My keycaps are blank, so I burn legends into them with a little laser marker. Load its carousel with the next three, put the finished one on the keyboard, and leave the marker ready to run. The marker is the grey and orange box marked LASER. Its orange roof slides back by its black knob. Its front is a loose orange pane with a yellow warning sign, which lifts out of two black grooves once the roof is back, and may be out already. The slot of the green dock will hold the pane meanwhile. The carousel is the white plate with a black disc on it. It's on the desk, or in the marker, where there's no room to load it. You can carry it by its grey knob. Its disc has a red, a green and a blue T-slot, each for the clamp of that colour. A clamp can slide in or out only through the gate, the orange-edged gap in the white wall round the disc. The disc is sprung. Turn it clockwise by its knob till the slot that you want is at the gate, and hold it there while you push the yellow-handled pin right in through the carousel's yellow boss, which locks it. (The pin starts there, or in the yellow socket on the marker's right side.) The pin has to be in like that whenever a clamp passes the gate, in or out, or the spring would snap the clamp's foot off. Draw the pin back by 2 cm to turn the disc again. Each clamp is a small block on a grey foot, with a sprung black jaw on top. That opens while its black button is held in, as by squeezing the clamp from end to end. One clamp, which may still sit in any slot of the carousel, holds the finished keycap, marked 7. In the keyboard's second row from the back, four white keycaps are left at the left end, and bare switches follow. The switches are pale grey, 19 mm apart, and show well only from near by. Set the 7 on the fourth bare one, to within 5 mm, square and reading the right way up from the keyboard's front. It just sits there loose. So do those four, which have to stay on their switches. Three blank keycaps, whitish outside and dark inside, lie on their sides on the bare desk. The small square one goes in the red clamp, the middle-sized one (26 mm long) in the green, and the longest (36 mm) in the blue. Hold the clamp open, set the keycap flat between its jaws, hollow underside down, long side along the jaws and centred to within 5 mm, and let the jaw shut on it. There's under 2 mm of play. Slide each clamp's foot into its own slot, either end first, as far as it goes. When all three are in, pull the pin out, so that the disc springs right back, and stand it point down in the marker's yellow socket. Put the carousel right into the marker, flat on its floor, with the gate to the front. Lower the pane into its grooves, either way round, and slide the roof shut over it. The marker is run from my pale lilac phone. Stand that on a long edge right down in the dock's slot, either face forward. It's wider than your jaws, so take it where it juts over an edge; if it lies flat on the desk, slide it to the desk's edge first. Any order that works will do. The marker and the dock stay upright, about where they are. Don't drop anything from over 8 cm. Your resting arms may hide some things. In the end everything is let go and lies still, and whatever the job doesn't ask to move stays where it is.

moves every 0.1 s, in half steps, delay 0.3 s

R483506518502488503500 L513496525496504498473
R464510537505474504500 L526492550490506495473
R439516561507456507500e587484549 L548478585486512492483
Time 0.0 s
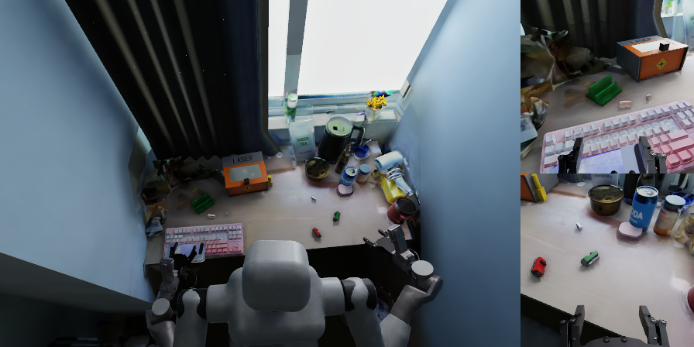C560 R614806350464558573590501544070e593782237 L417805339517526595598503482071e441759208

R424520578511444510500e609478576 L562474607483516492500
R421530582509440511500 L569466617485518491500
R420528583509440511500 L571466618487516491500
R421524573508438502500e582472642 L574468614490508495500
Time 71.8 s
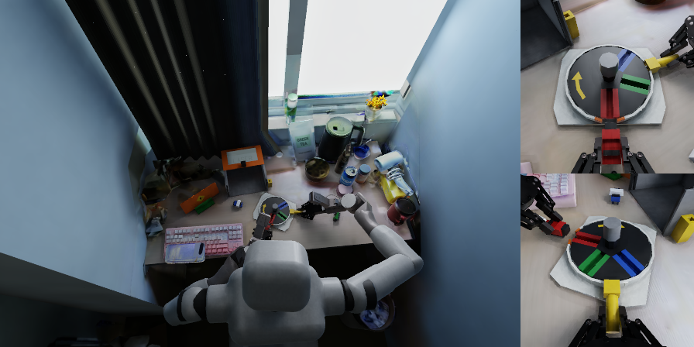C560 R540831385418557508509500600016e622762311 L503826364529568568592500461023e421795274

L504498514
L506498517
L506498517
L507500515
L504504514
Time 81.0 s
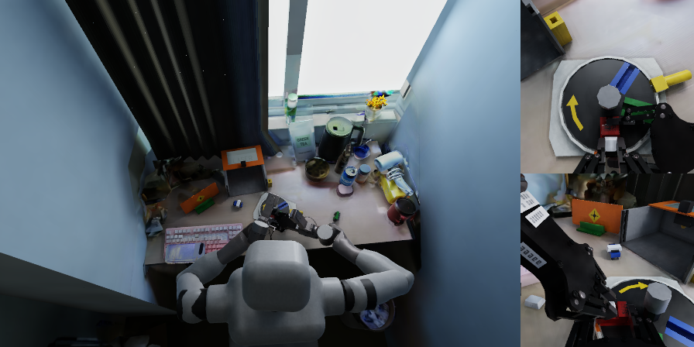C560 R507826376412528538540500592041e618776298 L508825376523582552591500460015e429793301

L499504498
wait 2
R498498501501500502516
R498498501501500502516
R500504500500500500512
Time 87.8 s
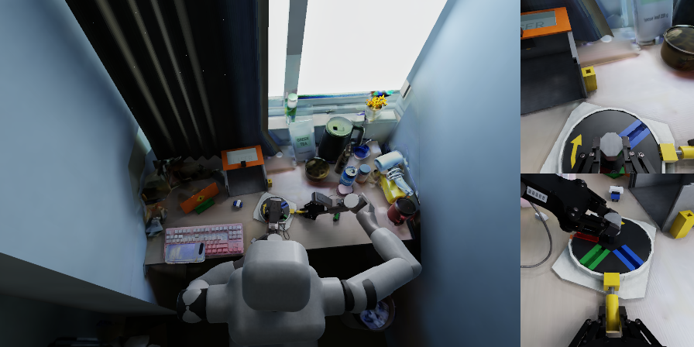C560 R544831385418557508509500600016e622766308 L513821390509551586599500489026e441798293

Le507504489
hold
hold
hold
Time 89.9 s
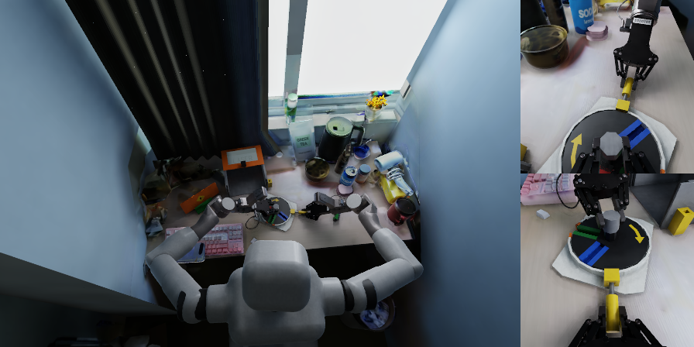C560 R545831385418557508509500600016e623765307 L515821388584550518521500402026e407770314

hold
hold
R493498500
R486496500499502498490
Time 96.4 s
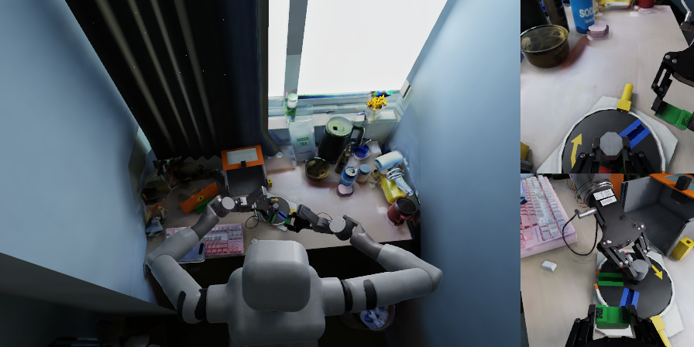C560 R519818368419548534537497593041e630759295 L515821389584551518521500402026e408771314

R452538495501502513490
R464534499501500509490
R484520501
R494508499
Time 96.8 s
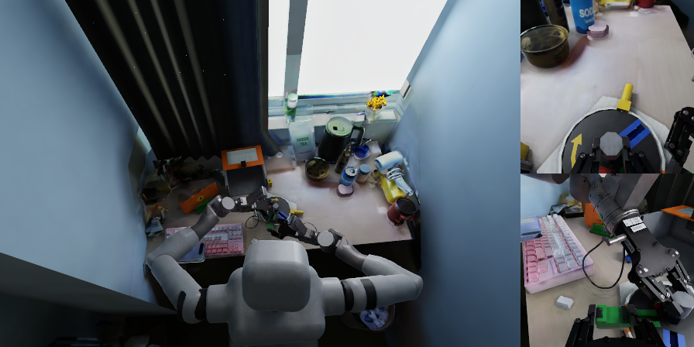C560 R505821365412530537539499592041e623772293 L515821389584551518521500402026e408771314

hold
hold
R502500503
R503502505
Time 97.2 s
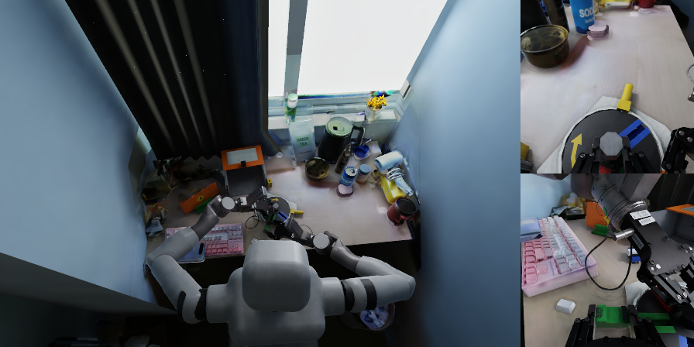C560 R502825365411527537539500592041e619776294 L515821389584551518521500402026e408771314

R504502510
R504500510
R505498511
R503498508
R502498511
R501500509
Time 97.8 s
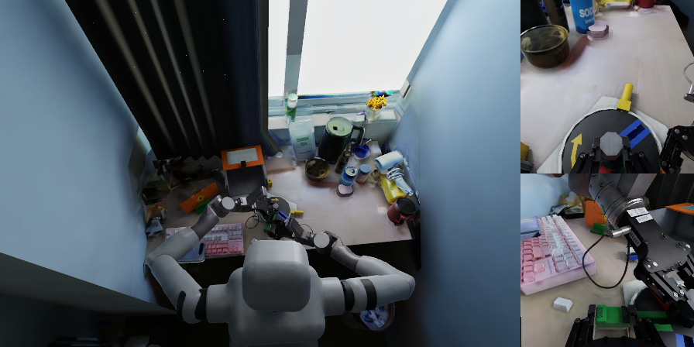C560 R503825366411528537539500592041e619776294 L515821389584551518521500402026e408771314

R504500510
R504500510
R504502510
R504502510
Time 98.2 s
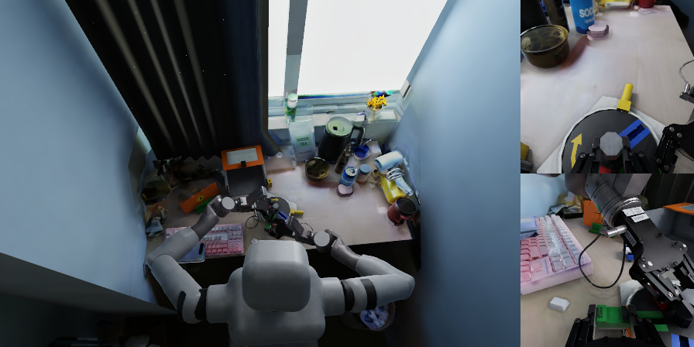C560 R503826368411528537539500592041e619777295 L515821389584551518521500402026e408771314

R501502506
R503500508
R504500510
R505500511
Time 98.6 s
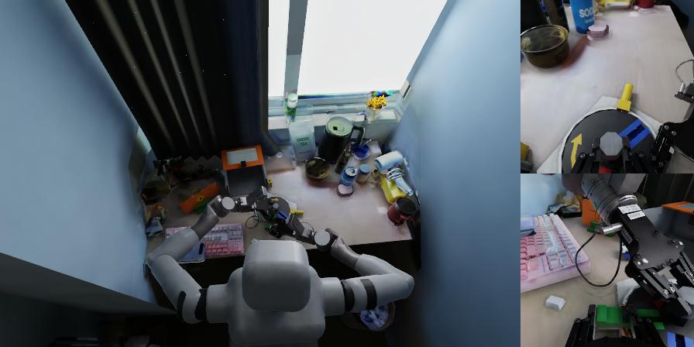C560 R504826369411528537539500592041e618777295 L515821389584551518521500402026e408771314

R505500511
R505500508
R505500508
R505500508
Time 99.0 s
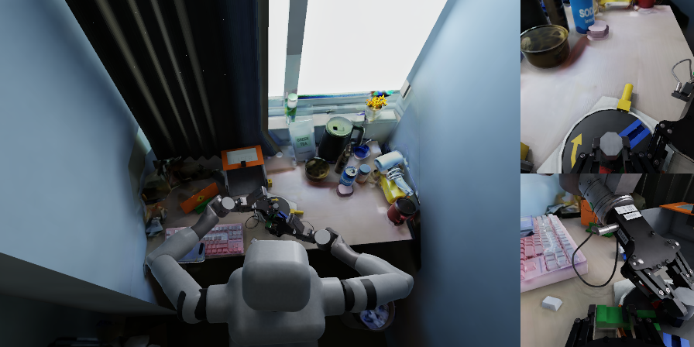C560 R504826370411527537539500592041e618777296 L515821389584551518521500402026e408771314

R505500511
R505498511
R505498511
R505500511
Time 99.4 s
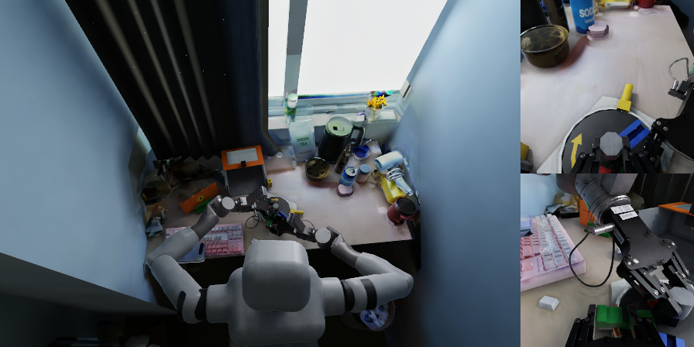C560 R505826371411527537539500592041e618777296 L515821389584551518521500402026e408771314

R505500511
R505498511
R505498508
R505500508
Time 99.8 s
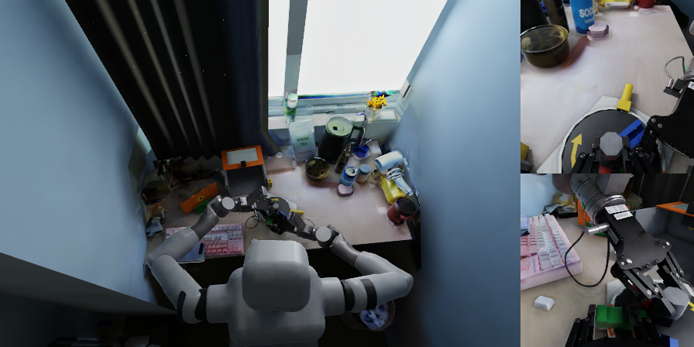C560 R505826373411527537539500592041e618777297 L515821389584551518521500402026e408771314

R504500507
R503500505
hold
hold
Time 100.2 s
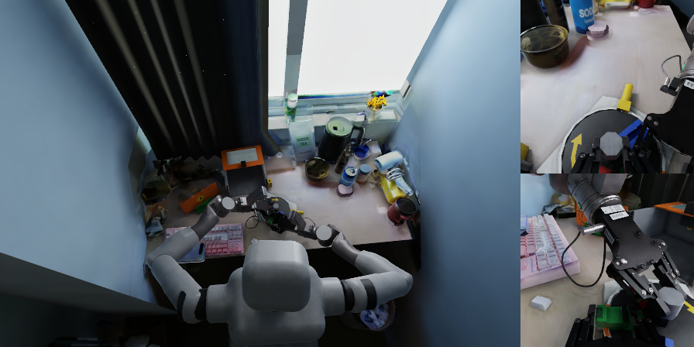C560 R506826374411527537539500592041e618777297 L515821389584551518521500402026e408771314

L500498500500500500514
L500498500500500500507
L500498500500500500505
hold
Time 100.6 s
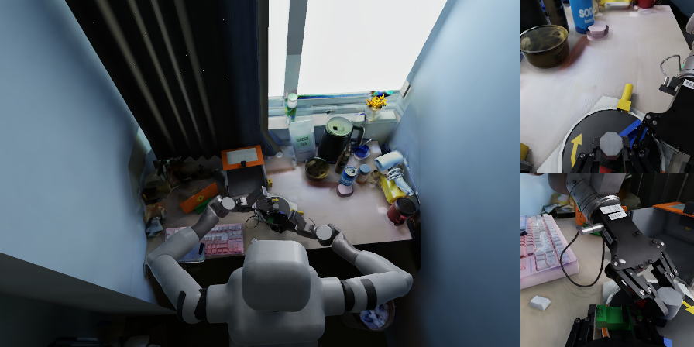C560 R506826375411527537539500592041e618777297 L515821389584551518521500402027e408771314

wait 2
L485482498
L471464495
L449462471502518511507
L437472445504536521507
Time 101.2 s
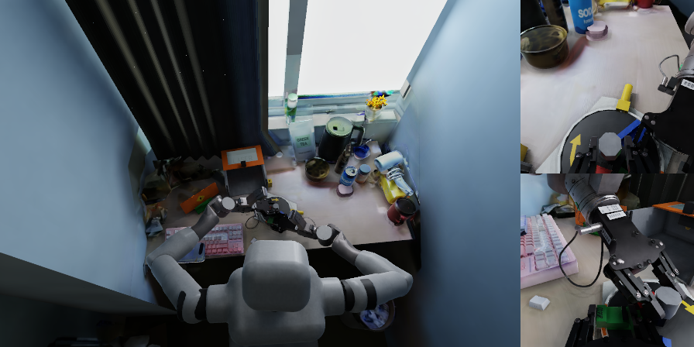C560 R506826375411527537539500592041e618777297 L515821387584551517521499402034e406769314

L429488429506550532505
L432500417506558536500
L434506414509562537500
L435510415509562537500
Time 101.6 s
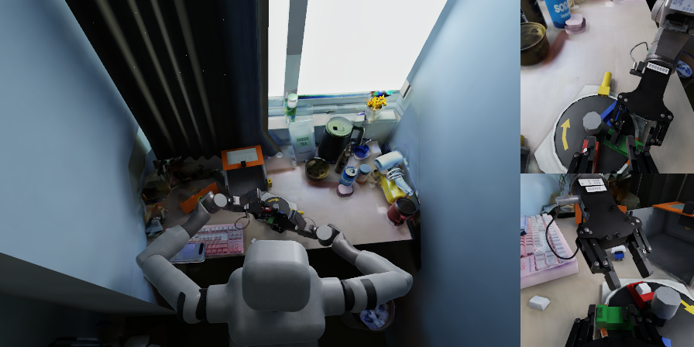C560 R506826375411527537539500592041e618777297 L503816376579562499497501400040e400762313

L451526425511558533500
L468538437514554527500
L483536450510540520500
L492526465508528514500e508472521
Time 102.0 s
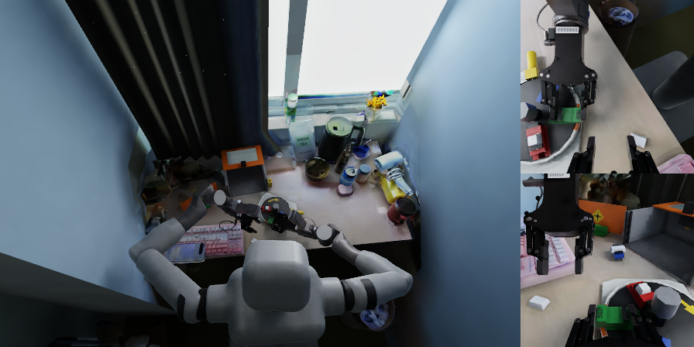C560 R506826375411527537539500592041e618777297 L491819361557579476459501409040e398754316

L498512485504514507500e503474517
L498502497501506502500
hold
hold
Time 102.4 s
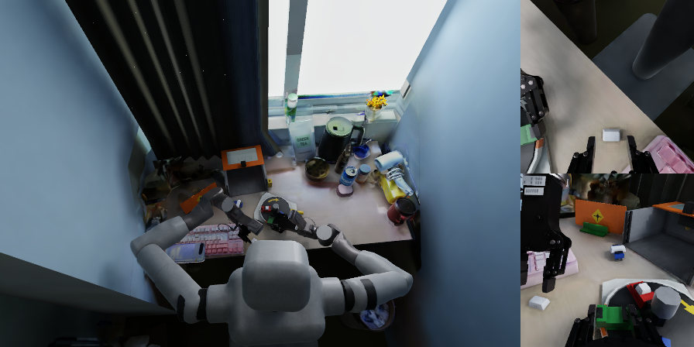C560 R506826375411527537539500592041e618777297 L488825352539587469438500422040e400751320

hold
hold
L502514499498502497500
L503530498493502493500
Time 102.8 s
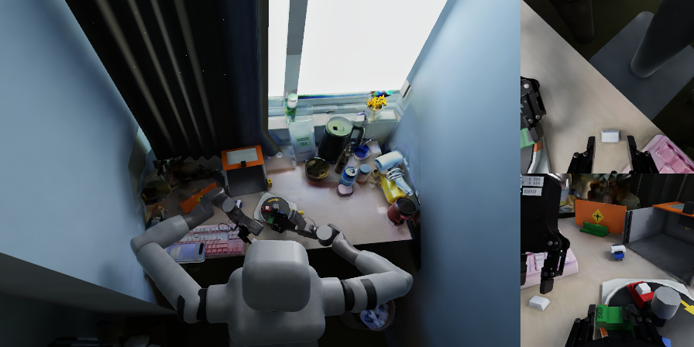C560 R506826375411527537539500592041e618777297 L488825351538587468436500423040e400750321

L505536497493502493500
L503532498494502494500e511494514
L502524499e508484516
L495520503
L499510503501500502480
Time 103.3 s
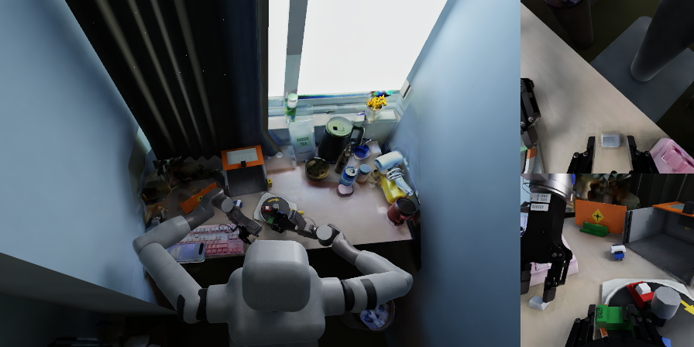C560 R506826375411527537539500592041e618777297 L489830351542584465435500424040e401751321

L501504502500500500480
L500502500500500500486
hold
hold
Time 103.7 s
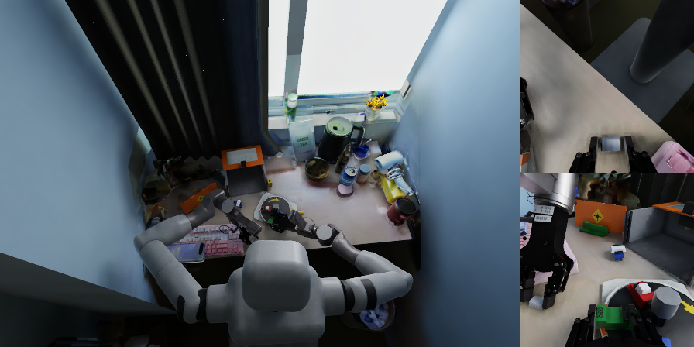C560 R506826375411527537539500592041e618777297 L489833351542583464435500424029e402750323

hold
L504480502499490498507
L508458505499482498500
L518442517499450494500e456474464
L529436527498422489500e443484439
L524452527500412488500
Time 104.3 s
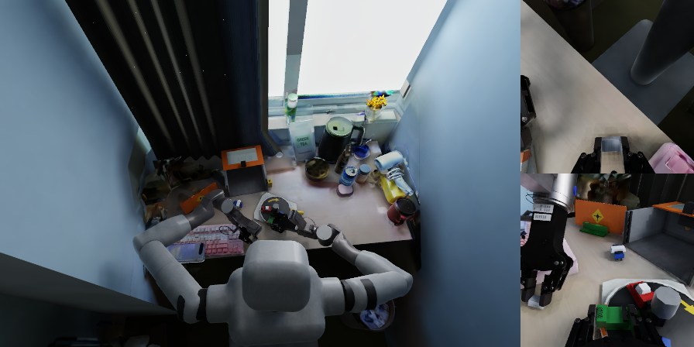C560 R506826375411527537539500592041e618777297 L489831351544583465438499421023e401749321

L529466524501412487500
L527480516501418490500
L526486515502424492500
L526488512502432492500
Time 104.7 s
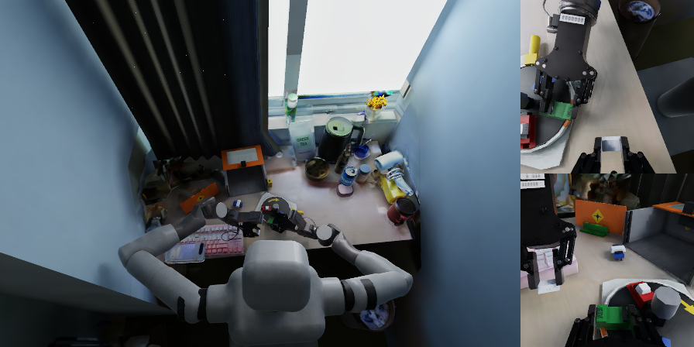C560 R506826375411527537539500592041e618777297 L494821358561579495490502401023e392748311

L525490510502438492500e522580467
L528490511502442492500e537596472
L529490508500442488500
L529492513501440490500
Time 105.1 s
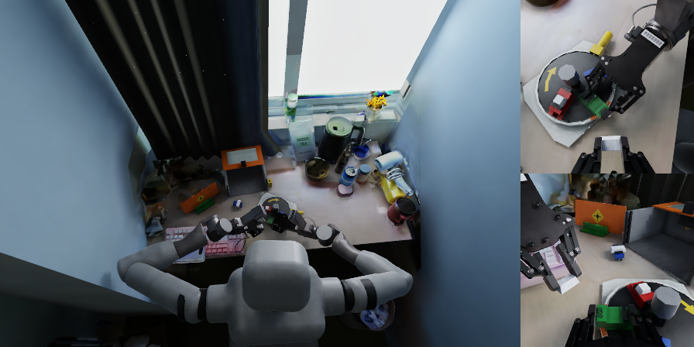C560 R506826375411527537539500592041e618777297 L498818364558575532545503411023e391757302

L530496514501438490500
L535504514501450490500
L532514513500462493500
L517512508501480497500
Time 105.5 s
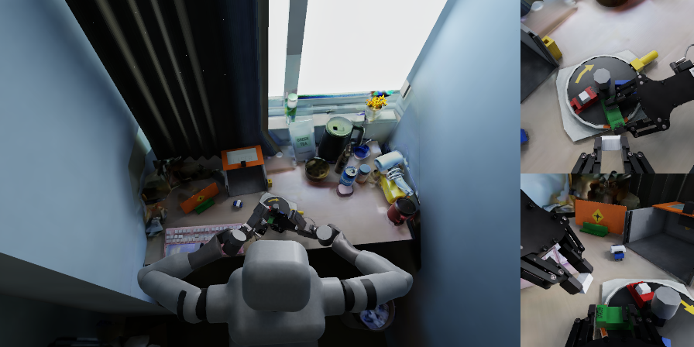C560 R506826375411527537539500592041e618777297 L501817368541572557579503439023e402776299

L511506498e524520490
Le508510490
hold
hold
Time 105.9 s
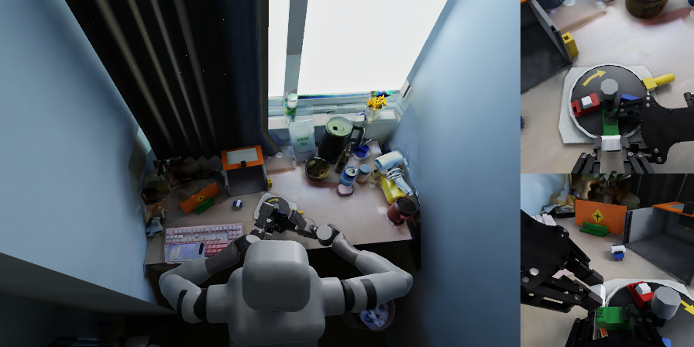C560 R506826375411527537539500592041e618777297 L506818370530570565591500458023e415788297

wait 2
L507506519
L515512535502500499500
L512516530
L505520516
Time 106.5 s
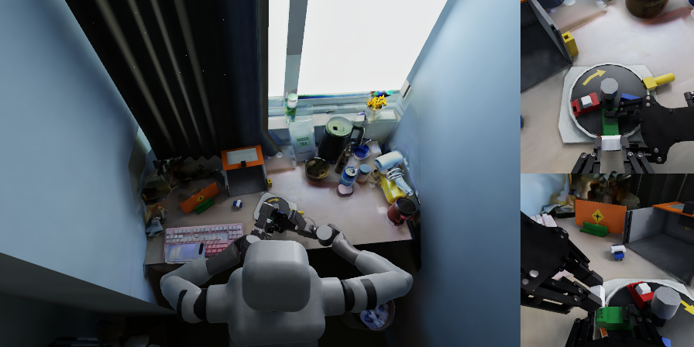C560 R506826375411527537539500592041e618777297 L506819371530570565591499458023e416789297

L502524503
L500526500e503508486
L499518494e505508485
L498510489494500501500
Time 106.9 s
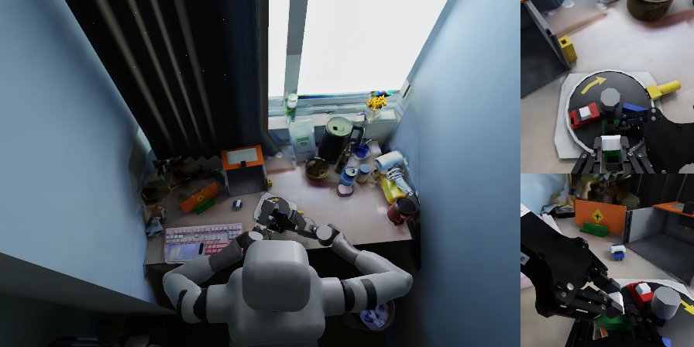C560 R506826375411527537539500592041e618777297 L508822376530569566591499459023e418789298

L499504494485500507500
L500502500479500511500
R502500503 L502502503476500510500
R500500504 L503504505476500510500
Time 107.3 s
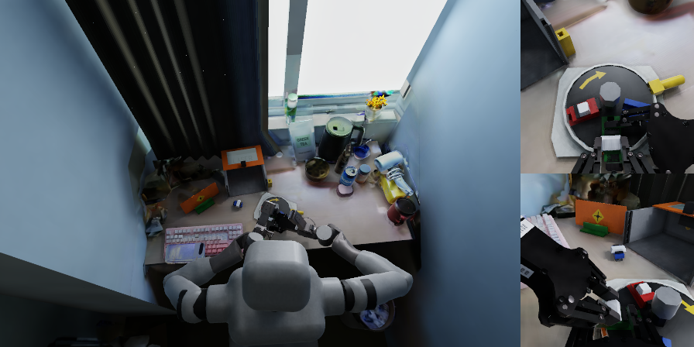C560 R506826374411527537539500592041e618777297 L507825375529571564591500459023e420790297

R500498504 L502502503485500507500
R502500503 Le504496514
Le494494509
hold
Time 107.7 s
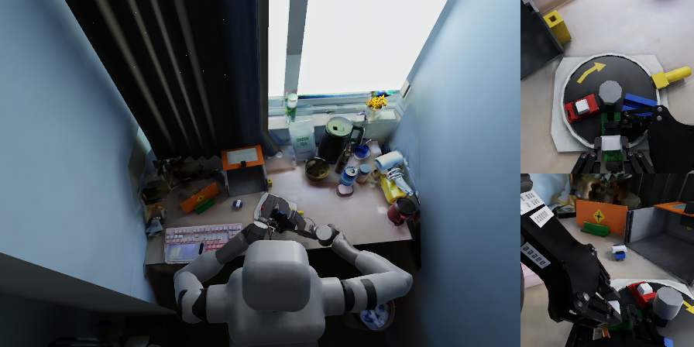C560 R506826374411527537539500592041e618777297 L508825375523583551591500458023e427792302

hold
hold
hold
L499504498
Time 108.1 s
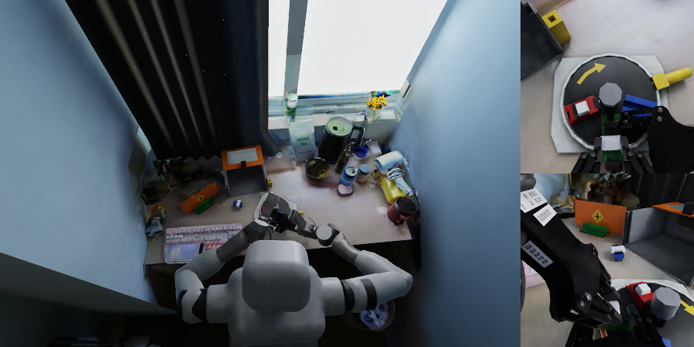C560 R506826375411527537539500592041e618777297 L508825375523583550591500458023e428791303

L500506500
L500506500e489490512
L500504500e489490512
L499504498
L499504498
L499504498
L499504498
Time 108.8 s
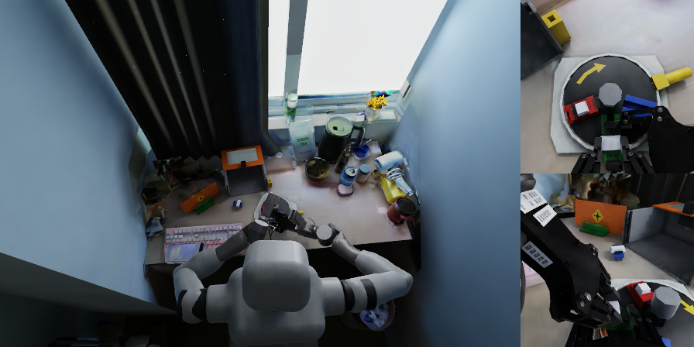C560 R506826375411527537539500592041e618777297 L508825375523583551591500458023e426790305

L499504498
L499504498
R499498498500502500516 L499504498
R499498498500502500516 L499504498
R500500500500500500513 L499504498
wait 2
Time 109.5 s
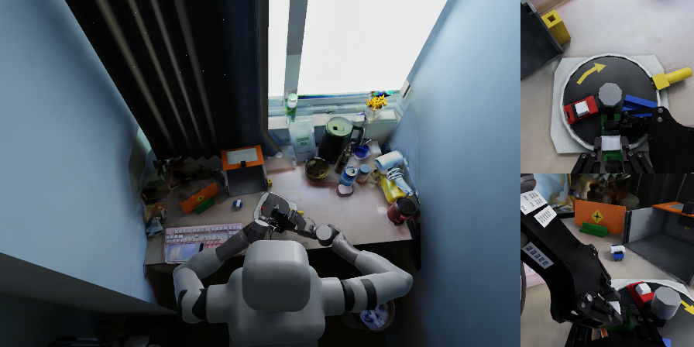C560 R506826375412527538540500592053e618777297 L508825375523583551591500458023e426790305

hold
hold
R520488490
R541476482
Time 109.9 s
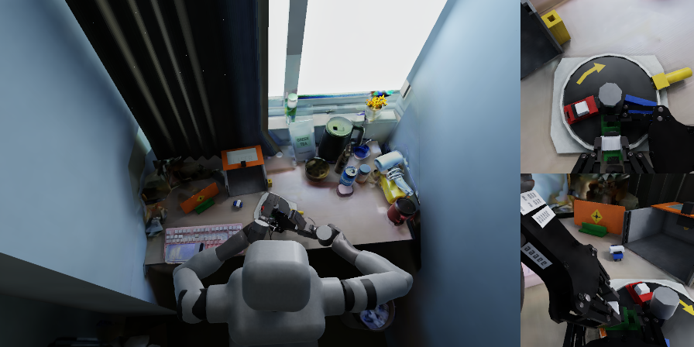C560 R506826375412527538540500592056e618776297 L508825375523583551591500458023e426790305

R580478481498492489500
R605482479495482480500 Le482482521
R616490512495478473482 L502502503e485476528
R610496537495474470482 L505500511
R595500566495478470488e493494535 L508500516
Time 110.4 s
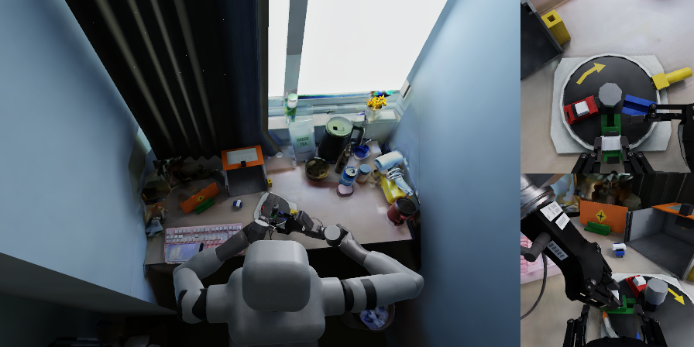C560 R519822370411533531533501594056e625768296 L508825375523583551591499459023e426789306

R583502580496480472500e476514548 L507500519
R551498567498486482500 L508500521e500482526
R536496553500492488500 L508500521e499480529
R516498525500496496500 L506500513
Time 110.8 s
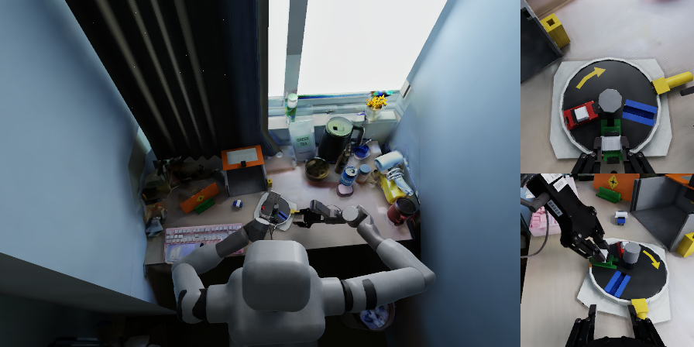C560 R539824378416553512514501599039e628762300 L509825378523583550591500458023e425786310

R505500511 L500500504
hold
hold
hold
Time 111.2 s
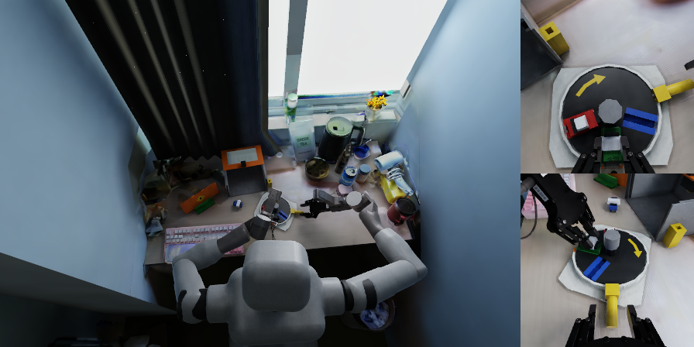C560 R543823385418557509511500599039e625763306 L510825380523583550591500458023e426784313

L500500500500500500514
L500500500500500500510
L501498502502500499506
L502496503
L501496502
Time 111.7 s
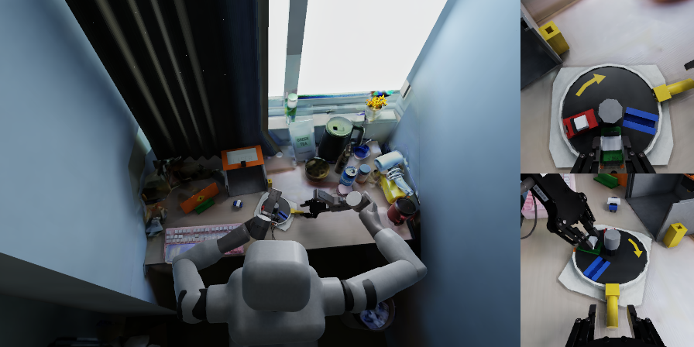C560 R543823385418557509511500599039e624763306 L510826380523584550591500458033e426784313

hold
L501470497513500494500
L499444494524502490500
L507442507522516486511
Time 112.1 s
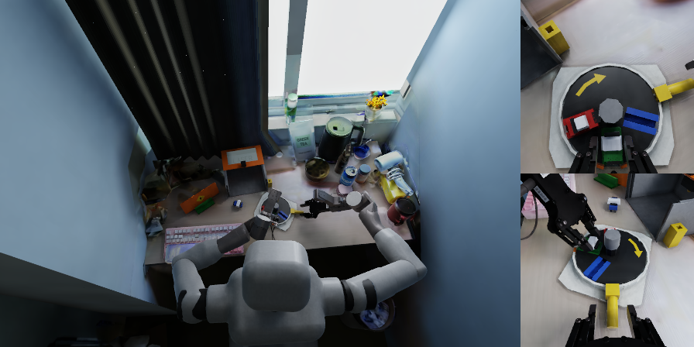C560 R543823385418557509511500599039e624763306 L510826380523583550591500458033e425784313

L515450528519528488511
L509470544511520495507
L509490541504512500500
L505502527
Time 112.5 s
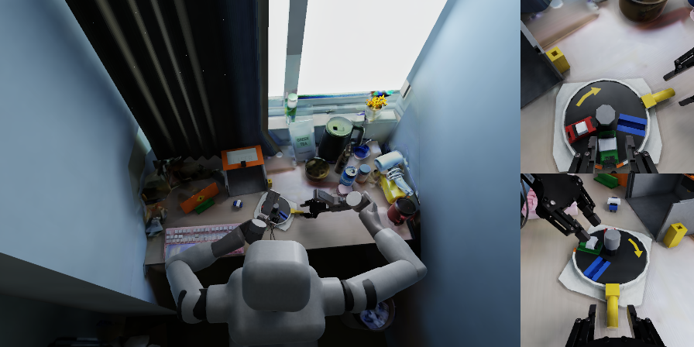C560 R543823385418557509511500599039e624763306 L512816381534574559587499452039e420782311

L500502512
hold
hold
hold
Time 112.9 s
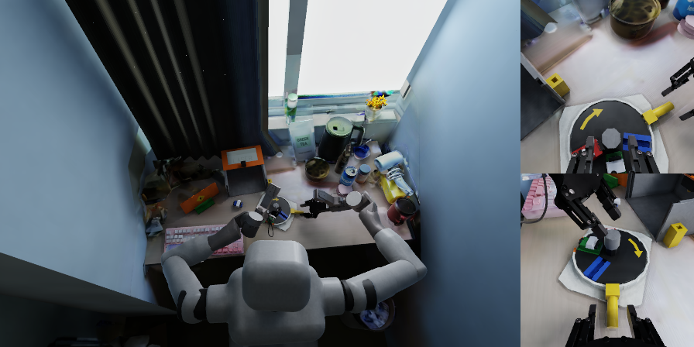C560 R543823385418557509511500599039e624764306 L513814388539571559583499445043e417778315

R495520503 L504518507
R490540506 L508534514
R489544505 L506540510498498501500
R490536504 L504536507
R494518501 L504522502500498500472
R497506499 L500510500500500500472
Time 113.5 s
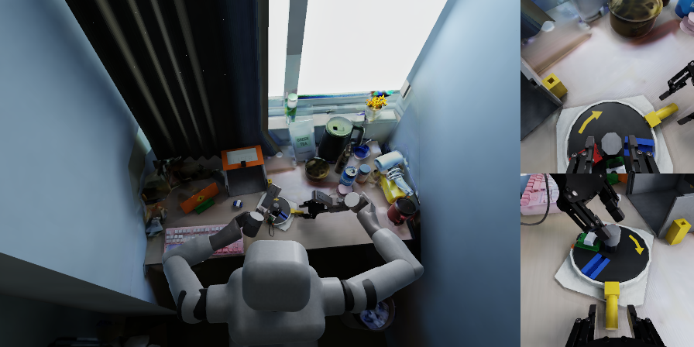C560 R542828385418557509511500599039e623765307 L514818389539571559583500445043e418779315

L499502498500500500481
L499502498500500500490
L499500498500500500490
L499502498500500500490
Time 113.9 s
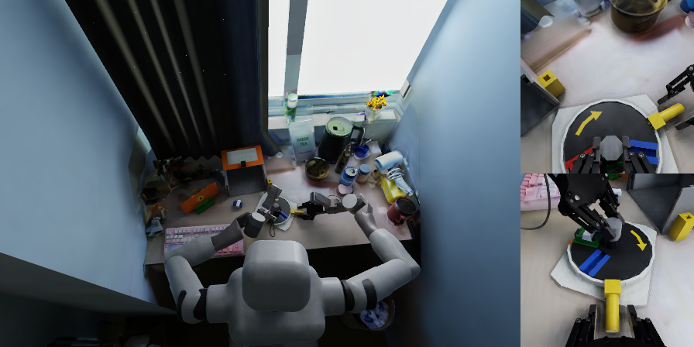C560 R541831385418557509511500599039e621767308 L515821390539571559584500445026e419779315

R501502502500500500461
R503502501500500500461 L500500500500502500490
R509500499500500500474
R513498499500500500485
R518498498500500500485
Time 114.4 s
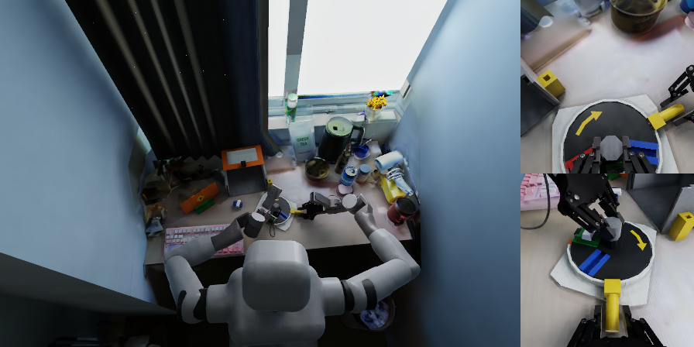C560 R541831386418557509511500599016e621767307 L515821390539571559584500445026e419779315

R521500499500500500485
R521500499
R521500499
R512500500
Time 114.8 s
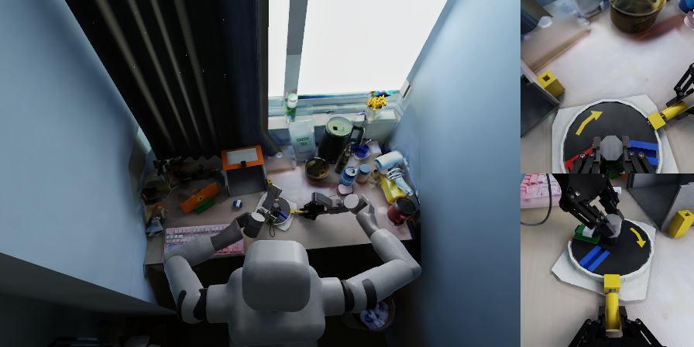C560 R543831385418557509511500599016e622767307 L515821390539571559583500445026e419779315

R506500501
hold
hold
L502500499500522500490
